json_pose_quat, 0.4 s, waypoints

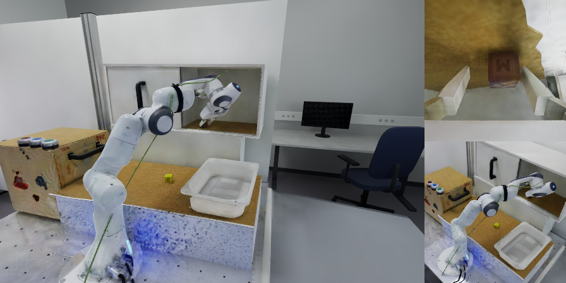R 681 -192 261, 28 65 -71, -90 43 3, 68. Camera -616 -633 561, 92 28 -29, 29 -96 0
{"arm": {"position": [0.681, -0.192, 0.261], "rotation": [0.315, -0.487, 0.785, 0.216], "gripper": 0.068}}

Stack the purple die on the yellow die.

{"arm": {"position": [0.672, -0.191, 0.260], "rotation": [0.321, -0.492, 0.783, 0.206], "gripper": 0.011}}
